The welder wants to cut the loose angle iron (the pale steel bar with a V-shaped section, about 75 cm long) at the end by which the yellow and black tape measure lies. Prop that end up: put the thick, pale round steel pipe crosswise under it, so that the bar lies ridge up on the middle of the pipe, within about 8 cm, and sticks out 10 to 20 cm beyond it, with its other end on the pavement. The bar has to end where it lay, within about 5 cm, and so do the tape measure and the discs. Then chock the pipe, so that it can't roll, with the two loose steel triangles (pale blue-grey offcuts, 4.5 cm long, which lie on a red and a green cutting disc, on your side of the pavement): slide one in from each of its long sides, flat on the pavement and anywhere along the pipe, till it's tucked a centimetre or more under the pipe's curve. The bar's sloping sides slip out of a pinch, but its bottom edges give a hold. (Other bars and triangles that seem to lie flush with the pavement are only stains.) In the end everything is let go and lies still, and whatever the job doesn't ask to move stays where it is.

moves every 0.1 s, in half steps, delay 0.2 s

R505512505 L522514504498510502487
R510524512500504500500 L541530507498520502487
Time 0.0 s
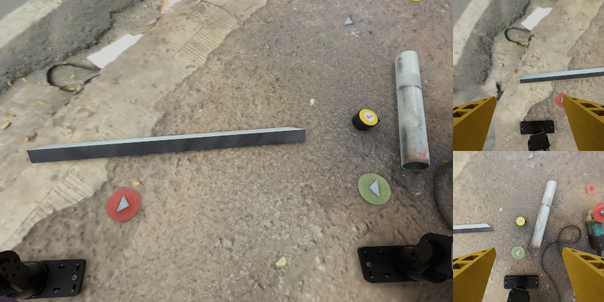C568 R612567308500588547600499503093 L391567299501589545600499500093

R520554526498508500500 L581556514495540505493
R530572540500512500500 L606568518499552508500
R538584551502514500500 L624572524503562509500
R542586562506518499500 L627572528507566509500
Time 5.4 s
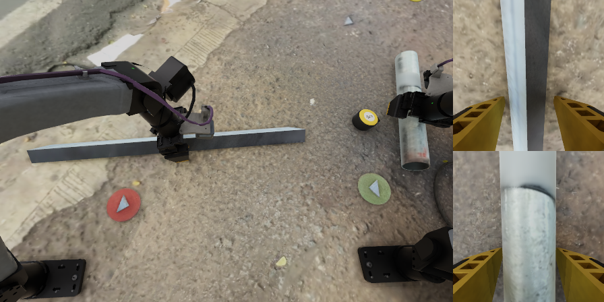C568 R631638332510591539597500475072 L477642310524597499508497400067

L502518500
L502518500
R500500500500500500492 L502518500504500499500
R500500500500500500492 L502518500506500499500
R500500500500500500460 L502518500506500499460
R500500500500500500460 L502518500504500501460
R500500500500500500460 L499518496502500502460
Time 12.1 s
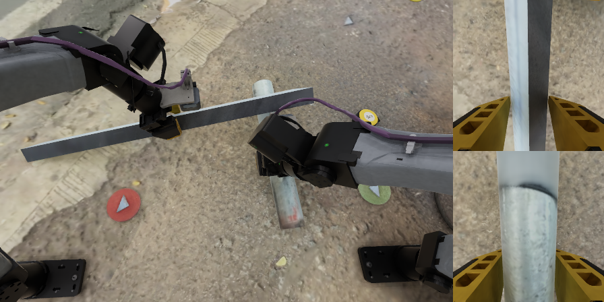C568 R532634296495591541599499512055 L475623316542591503514497401051

R519520505512512468490 L507536473498508510490
R537520507512512468490 L509550461498510514490
R547516508512510468490 L507560461495510515490
R551512509512508468490 L501566462493508517490
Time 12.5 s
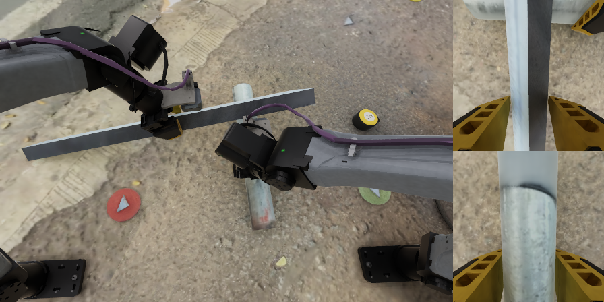C568 R520637296495591541599501511055 L476624315541591505513499401051

R554514503510506467490 L493568472493506517490
R559516500506504467490 L490572476493504519490
R562522495502504464490 L488574476491504519490
R567528489499502461490 L486576473489504518490
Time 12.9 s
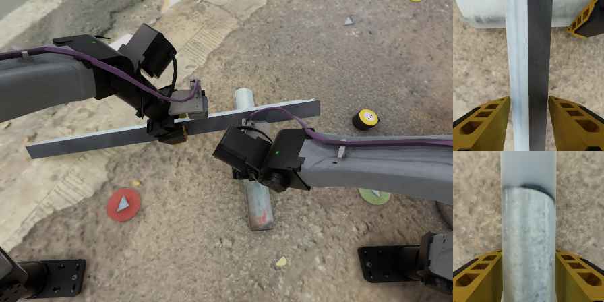C568 R520639296496591541600500509055 L479625313539592505510502401051

R572536482497502459490 L484572473487504516490
R577542477493502456490 L482566477489502516490
R577540477493502458534 L481560478489502514529
R577538477493502458534 L483556479489502514529
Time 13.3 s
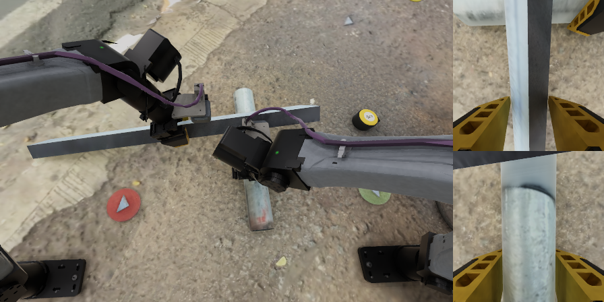C568 R520639296496591541600500509055 L479627313538593505509502400051

R577534477493500458528 L483552479489502514525
R582536470489500456500 L477552470485502516500
R578520461487500459500 L472544465482502519500
R571500455488500463500 L470532462482502519500
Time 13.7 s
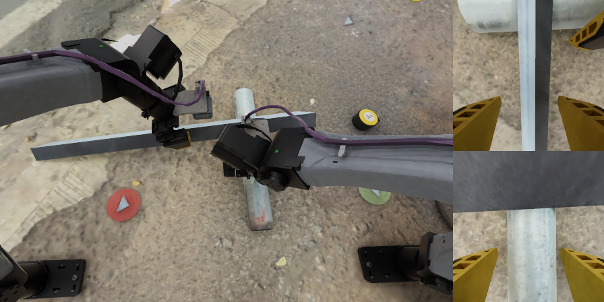C568 R519638297496590544600501508087 L481626315540591508509505401078

R558464445489498472500 L468502460480502521500
R552432436491498480500 L463482453478502523500
R553432438489498480500 L460490448476502524500
R555448443490500478500 L457512444473502526500
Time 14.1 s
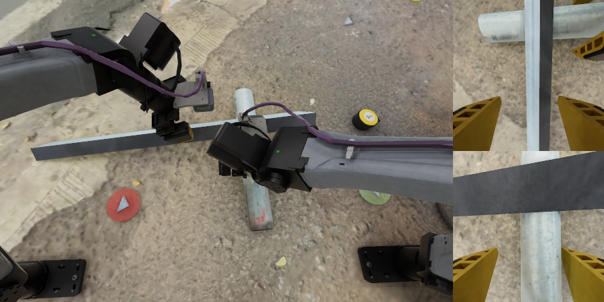C568 R516631296491589546599506508087 L483619317542590511509508401078

R574502450484500465500 L455550441469502529500
R589546455480502454500 L457576444466502531500
R595564458480500450500 L460584448469502529500
R592564459480500450500 L464584451471502527500
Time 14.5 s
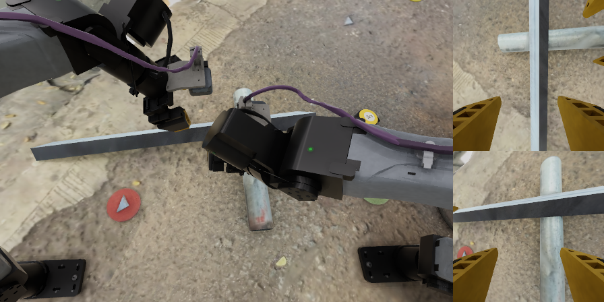C568 R510615294479584549598519510087 L482607317544589513509510401078

R588562460482500452500 L465582455471502527500
R588562460482500452500 L465582455473502528500
R583558464482500454500 L468580460473502526500
R579556467483500456500 L473574467478502523500
